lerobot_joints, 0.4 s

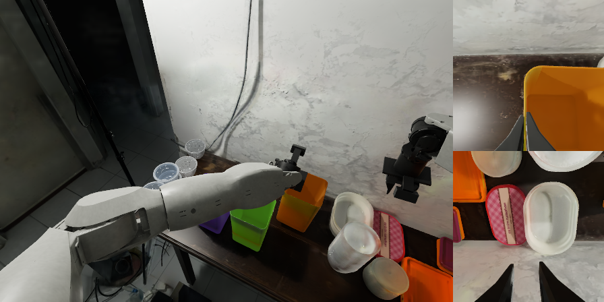R joints -76 -71 89 98 14 30 84, 539 -425 296, -7 -12 -99, 51 85 -13, 23. L joints 60 17 -84 -83 95 31 -45, 652 -161 217, 56 -32 -76, -47 -88 1, 2. Torso joints -127. Base. Camera 156 60 832, 71 0 -70, 0 -100 0
{"right_j1.pos": -76.1, "right_j2.pos": -70.6, "right_j3.pos": 89.3, "right_j4.pos": 97.9, "right_j5.pos": 13.9, "right_j6.pos": 30.3, "right_j7.pos": 83.7, "right_grip.pos": 26, "left_j1.pos": 59.7, "left_j2.pos": 17.1, "left_j3.pos": -84.2, "left_j4.pos": -83.2, "left_j5.pos": 95.2, "left_j6.pos": 31.3, "left_j7.pos": -45.4, "left_grip.pos": 2, "t1.pos": -126.6, "forward.pos": 0.0, "left.pos": 0.0, "turn_left.pos": 0.0}

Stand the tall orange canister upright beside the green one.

{"right_j1.pos": -76.1, "right_j2.pos": -70.6, "right_j3.pos": 89.3, "right_j4.pos": 97.9, "right_j5.pos": 13.9, "right_j6.pos": 30.3, "right_j7.pos": 83.7, "right_grip.pos": 26, "left_j1.pos": 53.4, "left_j2.pos": 21.1, "left_j3.pos": -82.0, "left_j4.pos": -96.5, "left_j5.pos": 95.9, "left_j6.pos": 28.9, "left_j7.pos": -56.2, "left_grip.pos": 0, "t1.pos": -126.6, "forward.pos": 0.0, "left.pos": 0.0, "turn_left.pos": 0.0}
